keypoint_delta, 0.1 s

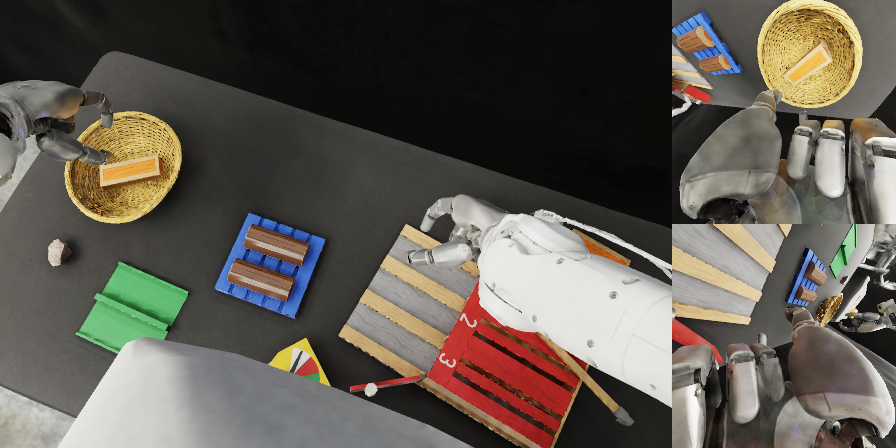R 120 733 252, -55 84 -7, -47 -37 -80, 50, tips -49 -67 197, -47 -128 196, -21 -78 98, -2 -81 93, 17 -87 81. L -337 706 402, 24 97 -1, -19 6 98, 46, tips -49 72 198, -47 126 196, -19 78 100, 0 81 94, 19 84 83. Camera 842, 0 93 36, 100 0 0

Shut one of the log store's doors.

R518486527587519510571547500t500500500i500500500 L500500500499500504501500495t500500500i500500500
